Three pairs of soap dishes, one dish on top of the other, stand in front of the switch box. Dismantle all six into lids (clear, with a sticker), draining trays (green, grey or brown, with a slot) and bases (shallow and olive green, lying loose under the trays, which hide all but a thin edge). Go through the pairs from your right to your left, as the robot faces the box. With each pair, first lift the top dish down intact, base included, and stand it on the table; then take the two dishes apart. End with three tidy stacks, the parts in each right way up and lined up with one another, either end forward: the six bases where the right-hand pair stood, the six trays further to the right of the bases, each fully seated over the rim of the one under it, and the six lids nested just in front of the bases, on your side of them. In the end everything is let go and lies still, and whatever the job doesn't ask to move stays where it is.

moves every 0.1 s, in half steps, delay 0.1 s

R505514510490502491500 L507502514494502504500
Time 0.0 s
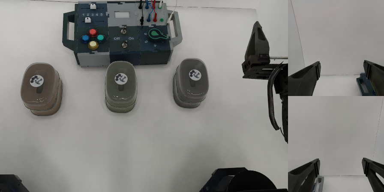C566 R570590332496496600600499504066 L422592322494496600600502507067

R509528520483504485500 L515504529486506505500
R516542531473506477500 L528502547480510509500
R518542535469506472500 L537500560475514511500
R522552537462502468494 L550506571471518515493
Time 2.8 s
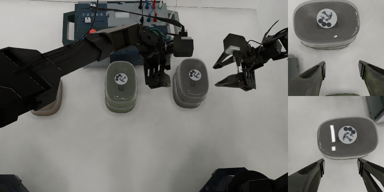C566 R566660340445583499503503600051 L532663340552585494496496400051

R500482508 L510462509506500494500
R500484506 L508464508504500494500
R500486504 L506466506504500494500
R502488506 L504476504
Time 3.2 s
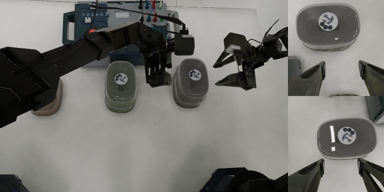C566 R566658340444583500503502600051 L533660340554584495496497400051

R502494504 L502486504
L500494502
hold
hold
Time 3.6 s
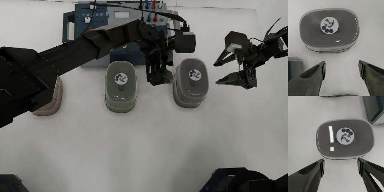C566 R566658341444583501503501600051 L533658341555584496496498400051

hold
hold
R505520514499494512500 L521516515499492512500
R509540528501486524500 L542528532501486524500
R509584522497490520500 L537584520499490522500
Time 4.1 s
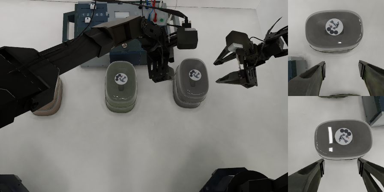C566 R567660343439580500498499600051 L536658345551586500502499400051

R505616510495496512500 L526626501499498514500
R498612500496500504500 L508626496500500508500
R496596496 L500608498
R496558496 L498572496
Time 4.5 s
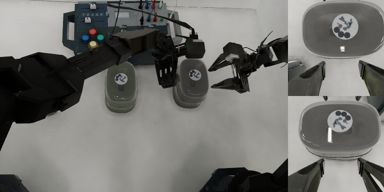C566 R568677345436577498496499600051 L539674346547588502502501400051

R496532494 L494546494
R496514494 L495532490
R496510494 L494528492
R496508494 L493528490
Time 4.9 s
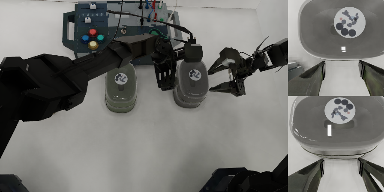C566 R567680345436577498497500600051 L540677346547588502503501400051

R496508494 L495526490
R496508494 L494522492
R498506496 L496516494
R498504496 L498508496
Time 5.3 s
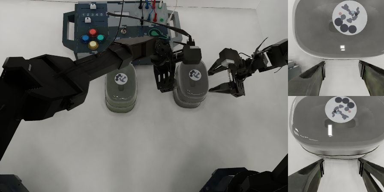C566 R567681345436577498497500600051 L539679346546589501503499400051

L500504496
hold
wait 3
R490500497 L510500501
R480500495 L518502503500500498500
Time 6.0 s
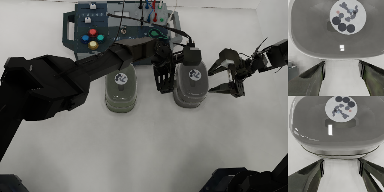C566 R567681345436577498497500600051 L539680345545589500502499400051

R474500495498496502500 L528494495502502496500
R468496498 L533488490502502494500
R476496499 L526484493
R482496499 L522484495
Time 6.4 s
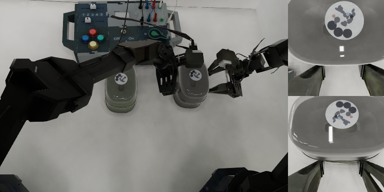C566 R566681344436577497497501600051 L541681344545589500501499400051

R482488501 L522472497
R484480501502498502500 L524460497502502494500
R482460499 L526434495504502494500
R480442499502494500500 L530408494506504492500
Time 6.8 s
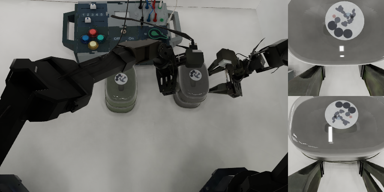C566 R565679344435576497497501600051 L541680344544590499502498400051

R463418486502494500500 L507386484506502492500
R447402473 L481374473504502492500
R407418447500496502500 L441396449502500494500
R378440428 L409424431500498494500
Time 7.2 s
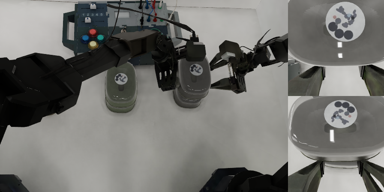C566 R559666340436576498498501600051 L535666340545589499502498400051

R362468417 L392456418
R358484411 L386474416502498494500
R361492409 L386484414
R361494407 L384490412500500496500
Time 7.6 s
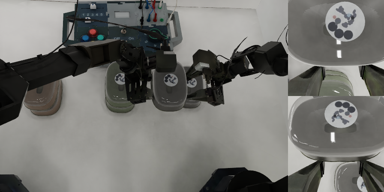C566 R537662326436576497497501600051 L512663326545589499502498400051

R361494407 L384492412
R361494405 L384492412498498496500
R363502405 L384502412
R365510405 L384510412
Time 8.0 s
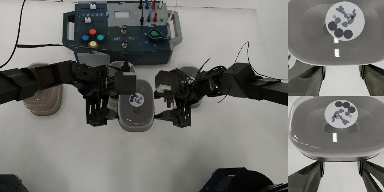C566 R511663309436577498497501600051 L487663309546589499502498400051

R370532411 L390536414496498498500
R378550418 L398556419
R403574439500496504500 L427582436494498498500
R426586460502498506500 L452600451494498498500
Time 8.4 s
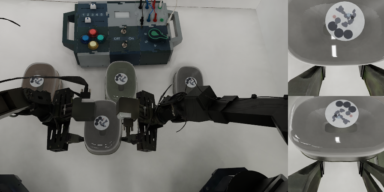C566 R495672297436577497496500600051 L471671297547588499500499400051

R451582483 L477598471492496500500
R466572494 L491588482492494500500
R476550501 L499564488494494500500
R478532499 L502544492494496498500
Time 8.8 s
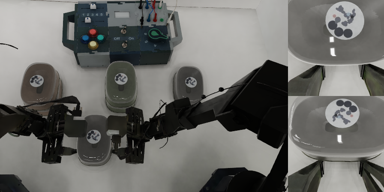C566 R492687295436577498497501600051 L467686295547588500501499400051

R486516497502496502500 L501526490494496498500
R492508496 L498514492494498500500
R506504496500498498500 L490508491
R520506495 L480506493
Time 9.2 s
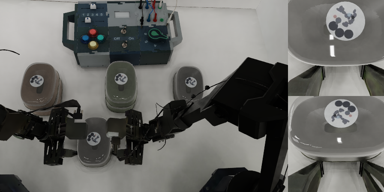C566 R492689295436577498497500600051 L467688295547589499501499400051

R522512495498498496500 L482510495
R520516497 L484516493496496500500
R518518499 L490518491494496500500
R514516499 L493516490494496500500
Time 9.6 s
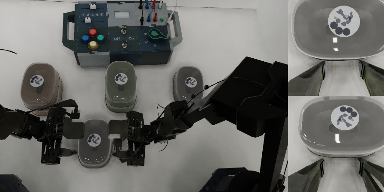C566 R493690294436577497495500600051 L465690295547589500501499400051

R512512499 L493512490494498500500
R514512499 L494508492
R512510499 L494506492
R514510499 L495506490
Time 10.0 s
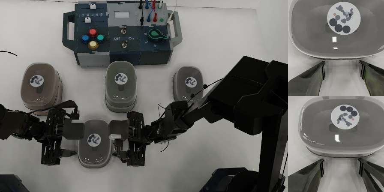C566 R493690294435576497496500600051 L465690295546589499501499400051

R514510499 L494506492
R514510499 L494506494
R514510499 L496506494
R514510499 L496504494
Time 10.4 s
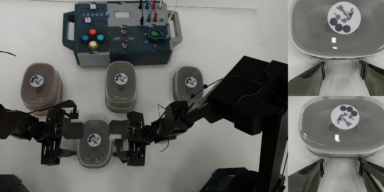C566 R493690294435576497496500600051 L465690295548588499502498400051

R514510499 L496504494
R514510499 L496504494
R514510499 L496504494
R514512499 L496504494
R514512499 L496504494
R512510499 L496504494
R514510499 L496504494
R514510499 L496504494
R512488501 L498482496
R510464503500502498500 L498460498500498500500
R508442502 L498440500
R504428506 L498430502
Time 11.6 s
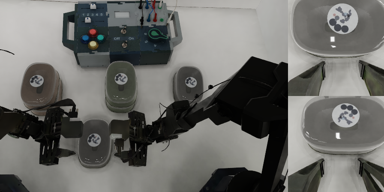C566 R494686294437577497496501600051 L464686295547588499504496400051

R502442506 L500440504
R502458508 L502452508506506500500
R502476506 L504472508506504500500
R502486506 L504484508506502498500
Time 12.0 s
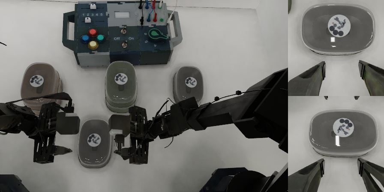C566 R494679294437577497496500600051 L464678295546589499502497400051

R500490506 L506492508
R500492506 L506494506
R500492506 L506494506
R500492506 L506494506
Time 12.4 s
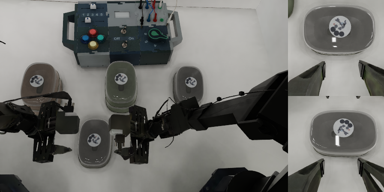C566 R494678294437577497495500600051 L464677295546589500503498400051

R500494506 L504494504
R500496504 L504496504
L504498502
hold
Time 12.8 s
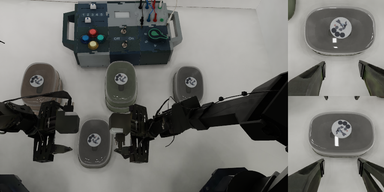C566 R494678295436577498496500600051 L464677295547588500503499400051

hold
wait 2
R500480502498502500500 L500482500500502500500
R500462506 L498466498500504500500
R500468504502502500500 L496470492
